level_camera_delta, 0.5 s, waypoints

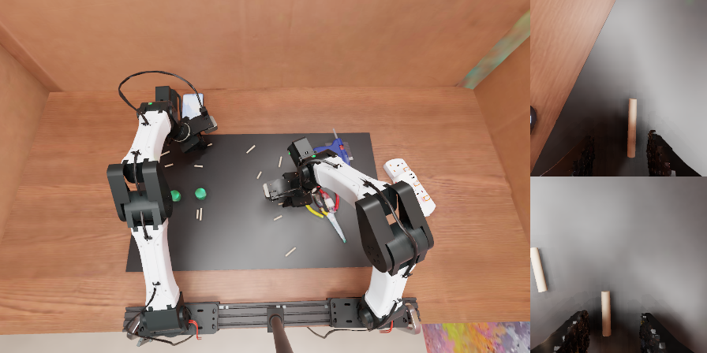R 73 832 245, -36 93 -10, -26 1 97, 29. L -202 826 440, 35 92 18, 46 0 -89, 30. Camera 853, 1 93 36, 100 -1 0

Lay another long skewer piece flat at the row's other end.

R496502494496499505501 L512510497499503498501
